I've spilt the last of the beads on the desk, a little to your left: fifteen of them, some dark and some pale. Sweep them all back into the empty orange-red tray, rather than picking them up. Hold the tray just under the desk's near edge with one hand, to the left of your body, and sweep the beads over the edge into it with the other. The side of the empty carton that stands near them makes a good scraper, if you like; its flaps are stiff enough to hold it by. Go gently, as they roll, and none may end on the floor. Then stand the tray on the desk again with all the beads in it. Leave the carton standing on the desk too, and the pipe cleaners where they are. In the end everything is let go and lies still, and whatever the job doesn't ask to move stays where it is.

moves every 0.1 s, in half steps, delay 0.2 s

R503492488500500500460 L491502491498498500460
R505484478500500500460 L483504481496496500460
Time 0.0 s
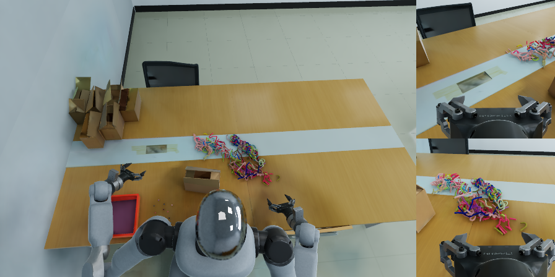C559 R604818352480559578597500525102e587780207 L406818395535555576589505455102e395785254

R510468459500500500460e494442464 L468508462492492500460
R513458447500500500462e489420455 L459510450490490501477e495464458
R503468458496494498474 L442514431486484501489e497452444
R487476479496490498485 L429518418484482501500
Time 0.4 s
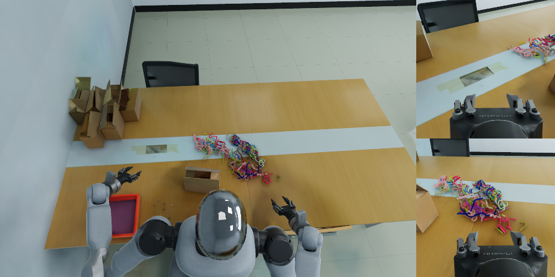C559 R605813346479558579597501525058e586774203 L402819390533557575591503458058e396783250

R464484508494480500500e573470508 L420518411482480501500
R446490527490472503500e616472529 L418520409480480501500e505446444
R426494543486460503500 L418520409482480501500e501436446
R413492551486454505500 L416522405480480501500
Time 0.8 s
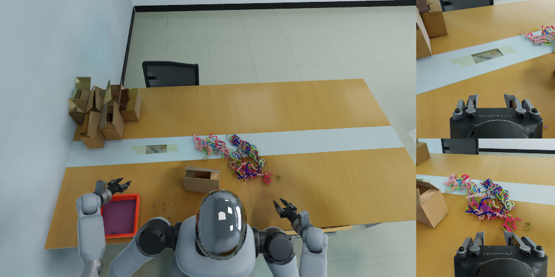C559 R600809344471561574594503534038e595765202 L388823374523566571595499470051e397775239

R407488556486452505500e680474629 L414522403480478501500
R407490556486452505500e678448655 L414520405480478501500
R409496554484450503500 L416522405480478501500e498430466
R413496555484452503500 L416520405482480501500e492420470
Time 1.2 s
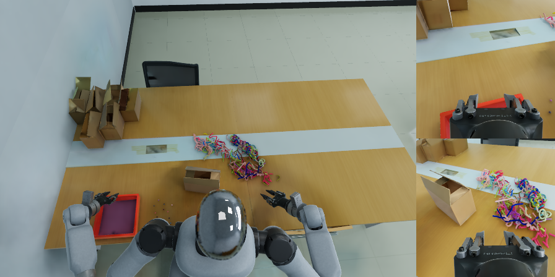C559 R582807355448565555579512561038e627760223 L372827356513575564599496484051e398764230

R415494557484452501500 L418522407480482501500
R417498557486452501500e557248781 L421520415482480501500
R427504557484452497500 L425526422484480501500e490446495
R419510555482450497500e436336768 L427532424484482501500e482440501
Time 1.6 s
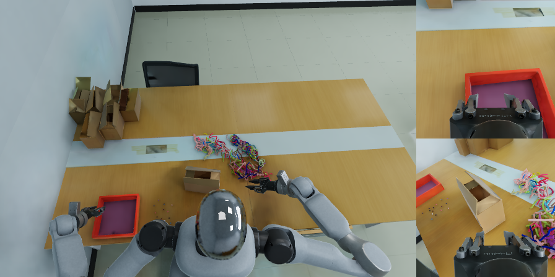C559 R561804367429565527553523582038e651738265 L357831338505583555600496498051e398752225

R413510555486450499500 L445550447484488501500
R407508556486456503500 L462560474490490501500
R412522543490466503500 L484550499496496498500e475486524
R414534531494474500500 L494534506e475472522
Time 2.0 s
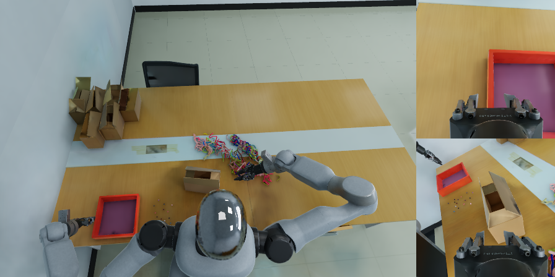C559 R543804377425566494522533592038e642707313 L345838326499588547599497510051e395744225

R440534508494488500500 L496518500
R460526500 L500510494
R486516499 L498502496e492478504
R492504500 Le492478504
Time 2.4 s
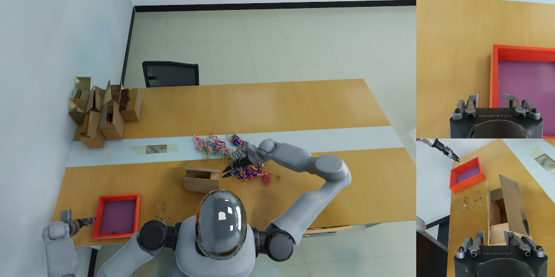C559 R528809381426564480508538592038e628708335 L343843327499589546599496511051e391742229

R498498502 L500504496
hold
hold
hold
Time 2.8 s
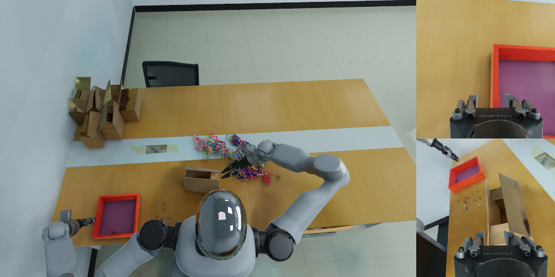C559 R527811381426564480508538592038e628709336 L343844327499589546599496510051e391740229

hold
hold
hold
hold
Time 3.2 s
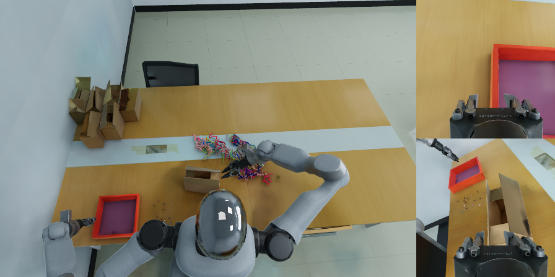C559 R527811381426564480508538592038e628709336 L343844327499589546599496511051e391740229

R494508496 L502506504
R487516491 L506514506
R475530478500502500500 L513528513
R462542470 L517540519500498500500e483494519
R456544471 L515544523e478490527
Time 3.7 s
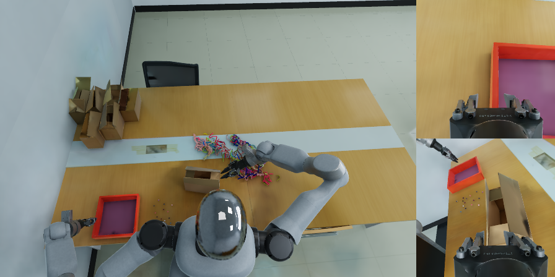C559 R525813381426565481509537592038e627711337 L344846327498589546599496511051e390740230

R459538478 L511542513
R465530486 L505536512
R479516489 L503520510e485490519
R484514493 L501516510e483484521
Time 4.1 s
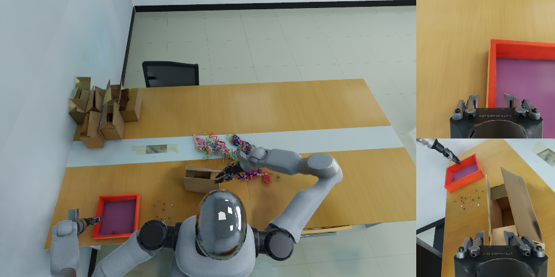C559 R518821377426564482510537592038e624715341 L346854330498589545599496512051e387740234

R482514495 L498518506
R482516493 L500518506
R486512495 L499512510
R490512497 L500510508e489490515
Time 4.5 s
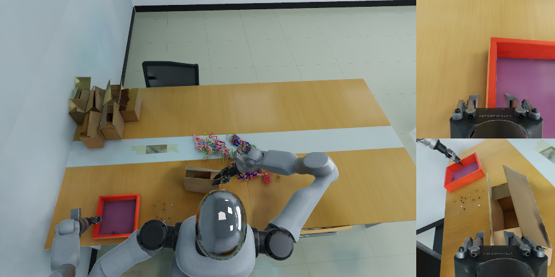C559 R514824376426564481509537592038e622717343 L347858332498589545599496512051e384740238

R492512496 L500510506e489486517
R490508499 L500510502
R490508499 L498510502
R492508498 L500508506
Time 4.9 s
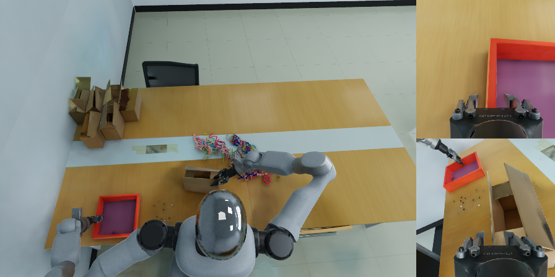C559 R512826375426564481509537592038e621718344 L347860334498589546599496512051e383739240

R494506498 L500506506
R498502500500500500463 L500502504502500500460
R498500500500500500463 L500500504502500500460e496492504
R500500500500500500473 L500498502500500500460e496492504
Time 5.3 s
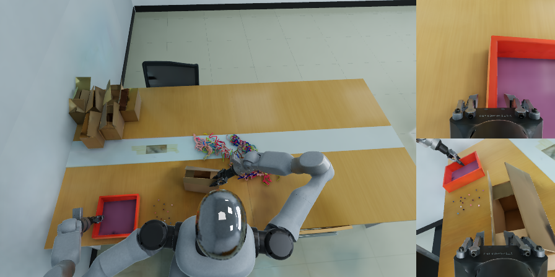C559 R510827375426564481509537592032e620719345 L346862334498589545599496512046e382739242

R500502500500500500492 L500500498498500500478
R500502498500500500494 L502500500500500500485
R500502498500500500494 L502500502500500500486
R500502498500500500494 L502500500500500500486
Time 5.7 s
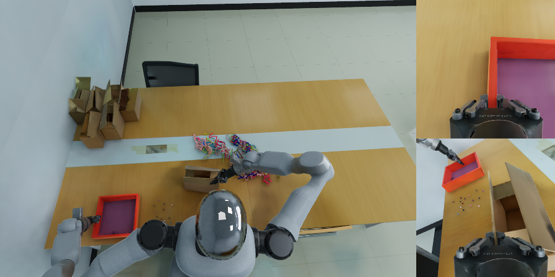C559 R510827375426564481509538592007e620719345 L346862334498589546599496512015e382738242

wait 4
R502496498 L502488500
R502492496 L502474498
R502486494 L500450500
R500478494 L500432502
R500478496 L500440504
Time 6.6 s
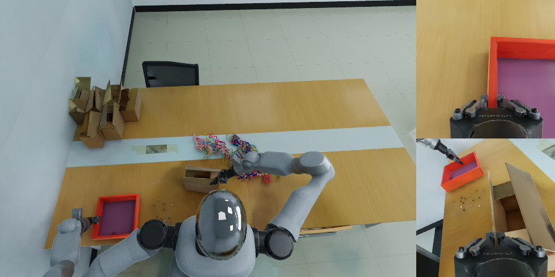C559 R510826374426564481509538592007e620719345 L347859333498589545599496512015e382737241

R498482496 L500456504
R498488498 L500476506
R498492500 L498488506
R498494502 L500494506
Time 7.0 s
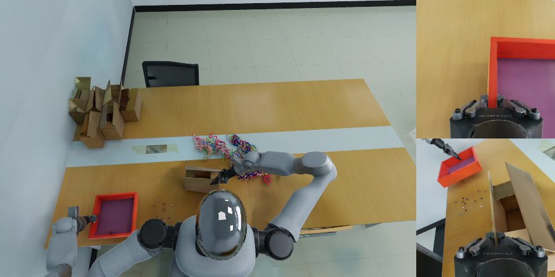C559 R511824373426564481509537592007e621717344 L347850332498589545599496512015e384733237

R498494502 L500494506
R498494502 L500496504
R498496502
hold
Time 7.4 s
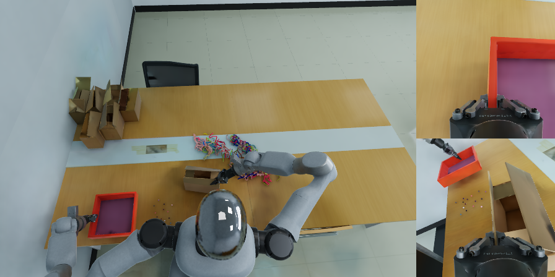C559 R511823373426564481509538592007e621717344 L347849333498589545599497512014e385732237

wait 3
R488500501 L503500488
R476500499 L508500473
R448500499500496500494 L517502447
R428502496500492500494 L526502432
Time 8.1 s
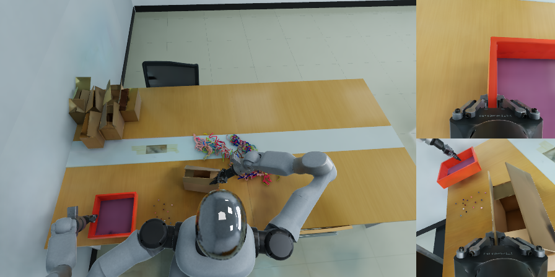C559 R509823374425564482509538592007e620717345 L347848331498589546599497512014e386732235

R412500497502492500494 L536502404e562498428
R408502498502494500494 L545504389e579500417
R406502498502492500494 L549504383
R406502498500492500494 L551502387500502500490
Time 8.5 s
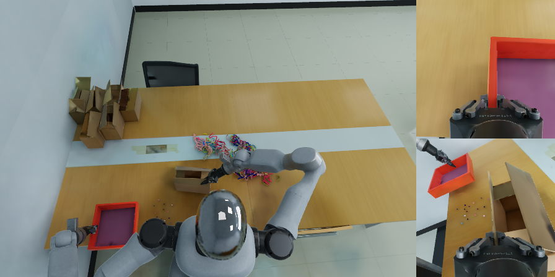C559 R494823373426564479506537593007e611719351 L352848315497589545599497511014e395730224

R406502500502492500494e438534532 L549502377e600496430
R406502500502492500494e440540528 L548502375e610510431
R404500500500494502494 L545502387
R404500502502494502494 L545502389502500502490
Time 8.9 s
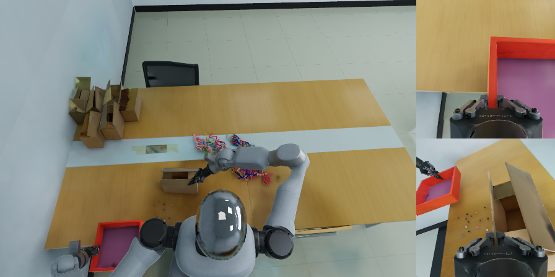C559 R476823373428565475501537593007e598723358 L361848289497589545599498510014e413727211

R410502501502494500494 L542504397e582494469
R414500501502494500494 L535504410e571504476
R436500502e456534509 L519502447
R458500501e474532504 L512502461
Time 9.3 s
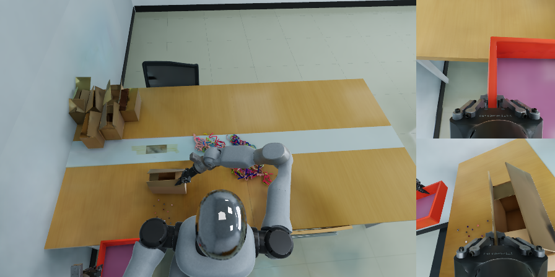C559 R457823372429565472496536593007e584728363 L369848268497589545599498510014e430725202

R480502503 L509502479
R492502502 L505504488
L504504496e506506498
L504504496
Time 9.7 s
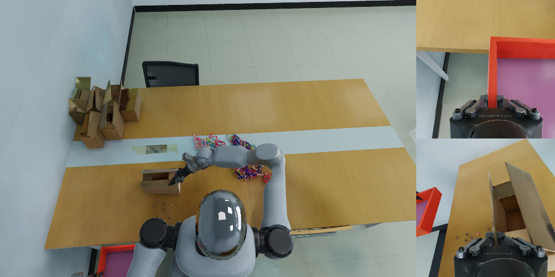C559 R450823372429565472495535593007e579732364 L371848262496589546599499511014e435725201

hold
hold
hold
L510510501
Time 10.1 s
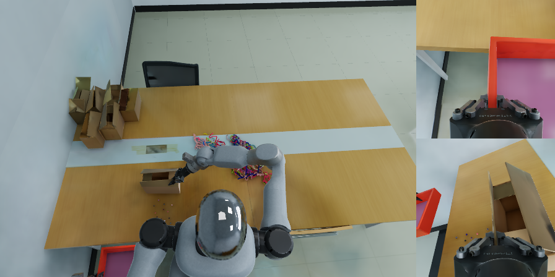C559 R450823372429565472495535593007e579732364 L371849261497589546599498511014e436726201

L520520503
L548542503
L564558506
L587578509
L597588512
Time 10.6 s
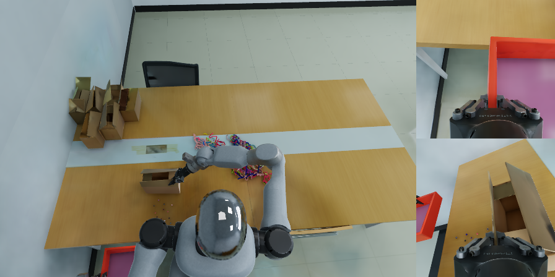C559 R450823372429565472495535593007e579732364 L374852261495589545599500511014e438728200

L607594512e512526497
L607592514e498522502
R500504498 L599580516
R500510498 L589572521
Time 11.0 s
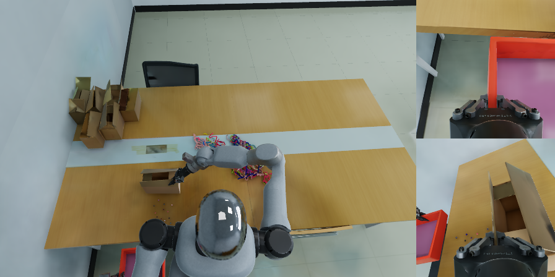C559 R450823372429565472495535593007e578732364 L394872262495589545599500511014e443735199

R500514496 L567546542e478522505
R500514498 L556528559e456510509
R500514498 L542508572
R502514498e502518500 L540502570
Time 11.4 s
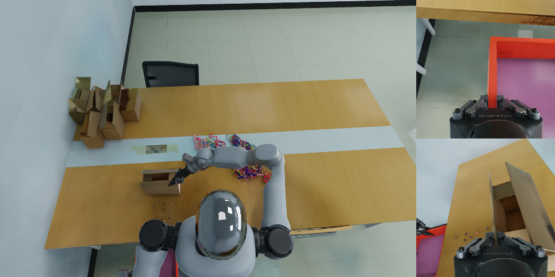C559 R450825372429565472495535593007e578733364 L408884267495589545599499512014e442741200

R502508498e504514500 L528496562e455504513
L523496549e441494516
L517498523
L512500505
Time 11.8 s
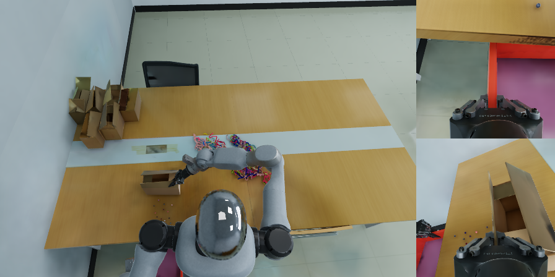C559 R450827372429565472495535593007e578735364 L413885279495589545599499512014e435743201

L506500502
L506500502
L506500502
L506500502
L504500502
hold
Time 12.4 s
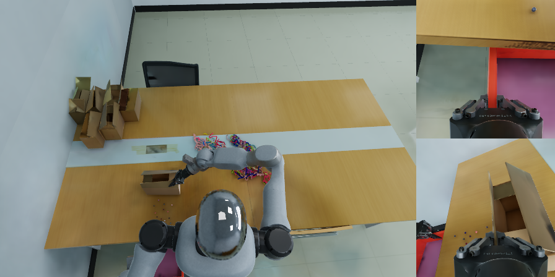C559 R450827372429565472495535593007e579735364 L415885281496589545599499511014e431742202

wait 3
R500500494
R499504490
R501508482
R501510478
R502508468
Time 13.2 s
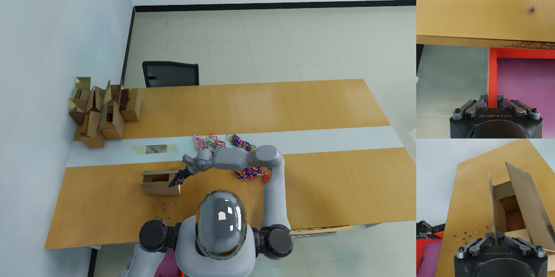C559 R450827371429565473496535594007e579735364 L415885281496589545599498511014e431742202

R504508460
R505506452
R507506451
R507506453
